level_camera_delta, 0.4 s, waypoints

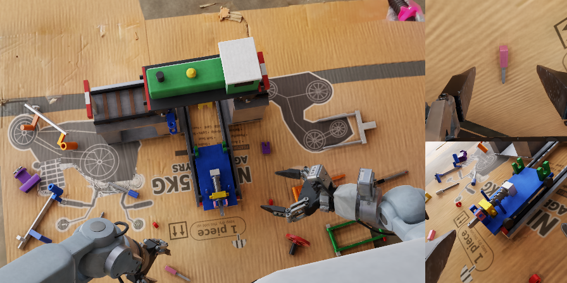R 126 1112 199, -88 42 21, 39 41 82, 101. L -115 1153 28, 29 95 -9, 47 -6 88, 62. Camera 1206, 0 96 27, 100 0 0

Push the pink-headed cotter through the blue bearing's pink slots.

R500500500500500500500 L500508499496500494470
